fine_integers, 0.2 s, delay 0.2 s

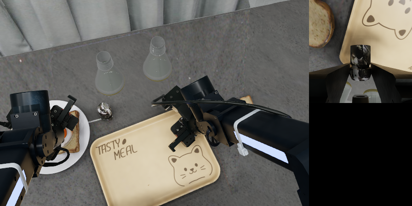R 436 -138 63, 35 11 -93, -44 90 -6, 36. L 485 154 135, 43 -11 -89, -57 74 -36, 30. Camera 186 25 839, 39 -12 -91, -29 -96 0
43623,-13803,6323,-6387,26890,428,3586,48495,15378,13534,-9494,25654,-3629,3026

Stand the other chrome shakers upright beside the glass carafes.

51628,-15005,8005,-4034,21412,1746,0,48106,8620,12299,-15060,23984,-3111,2962
